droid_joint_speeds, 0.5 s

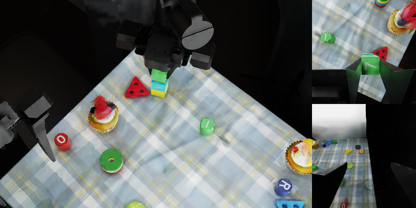R joints -1 71 74 -44 0 1, 355 -254 266, 75 -1 -66, -2 -100 -1, 86. L joints -23 96 71 -52 12 37, 305 81 87, 12 -28 -95, -88 -47 3, 26. Camera 634 -275 921, -31 32 -90, 72 69 0

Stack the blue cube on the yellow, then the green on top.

[0.00, 0.00, 0.00, 0.00, 0.00, 0.00, 0.00, 0.00, -0.01, -0.06, 0.07, -0.01, -0.03, 0.77]
